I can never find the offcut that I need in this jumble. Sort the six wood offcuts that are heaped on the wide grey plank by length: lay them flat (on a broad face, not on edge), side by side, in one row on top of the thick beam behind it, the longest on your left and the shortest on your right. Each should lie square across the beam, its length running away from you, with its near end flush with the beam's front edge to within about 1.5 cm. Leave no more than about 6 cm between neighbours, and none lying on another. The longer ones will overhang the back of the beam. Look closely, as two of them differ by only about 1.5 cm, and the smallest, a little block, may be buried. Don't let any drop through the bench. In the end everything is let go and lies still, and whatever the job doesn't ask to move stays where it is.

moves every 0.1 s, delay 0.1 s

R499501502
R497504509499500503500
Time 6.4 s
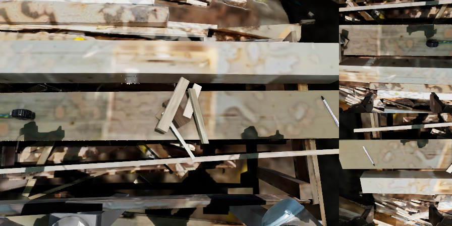C576 R619594279500587549400499502088 L398594283503588548400502501088

R494509520499501506500
R488517533498502510500
R480524546496502513500
R469533559495503517500
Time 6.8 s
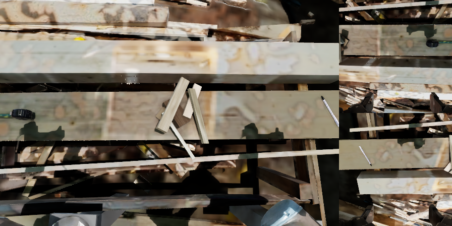C576 R617597284496588548400494503088 L398594283503588548400502501088

R457544569492503519500
R442555577490504521500
R425568581487505522500
R437555563489504517500
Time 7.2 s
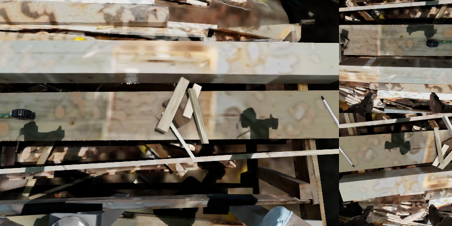C576 R604610303481589541403476508088 L398594283503588548400502501088

R423565561486504517500
R407575557484505517500
R423562543487504513500
R405575540484505514500
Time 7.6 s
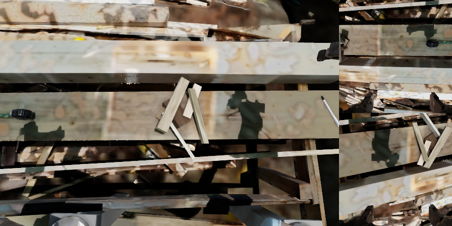C576 R585626317470590531408464515088 L398594283503588548400502501088

R390586533481505513500
R410570524484504510500
R394583517482504510500
R384591506480505509500
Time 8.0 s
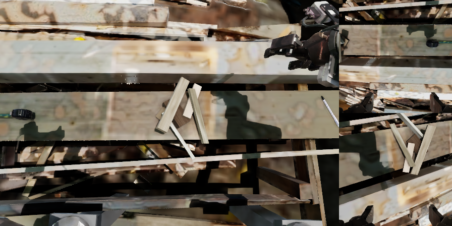C576 R561645324462590520412458524088 L398594283503588548400502501088

R406574502484504507500
R396583492482504506500
R393587482481504504500
R415570483485503503500
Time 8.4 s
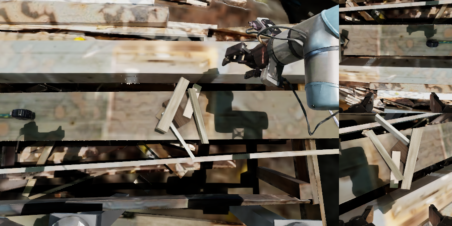C576 R537665323458590507416458533088 L398594283503588548400502501088

R413574475484503502500
R416572469485503501500
R420571465485503500500
R429564466487503500500
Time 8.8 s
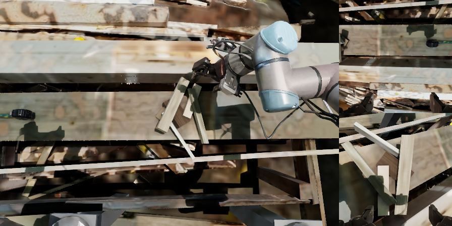C576 R519680317457590498417461540088 L398594283503588548400502501088

R446549472490502499500
R464533480493502499500
R479519488496501500500
R489510494
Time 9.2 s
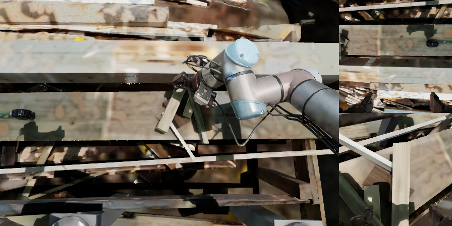C576 R506692310457590491418465545088 L398594283503588548400502501088

R494504498
R497502499
R498501500
hold
